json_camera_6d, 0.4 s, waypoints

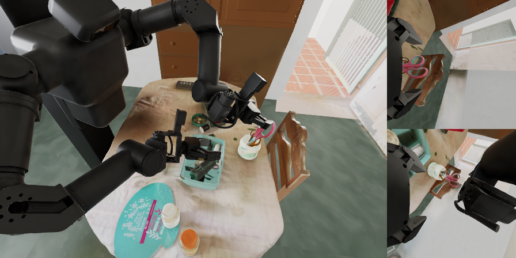R 89 70 646, 98 6 20, 18 27 -95, 107. L 266 -56 693, 84 7 54, 35 70 -63, 106. Camera 695, 1 -69 -73
{"right": {"position": [0.089, 0.070, 0.646], "rotation": [0.112, -0.960, -0.258, 0.176, 0.275, -0.945], "gripper": 0.107}, "left": {"position": [0.266, -0.056, 0.693], "rotation": [0.424, -0.712, -0.560, 0.347, 0.699, -0.626], "gripper": 0.106}}

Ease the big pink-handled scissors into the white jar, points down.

{"right": {"position": [0.089, 0.070, 0.645], "rotation": [0.113, -0.959, -0.258, 0.177, 0.275, -0.945], "gripper": 0.107}, "left": {"position": [0.265, -0.056, 0.691], "rotation": [0.419, -0.711, -0.565, 0.344, 0.700, -0.626], "gripper": 0.107}}
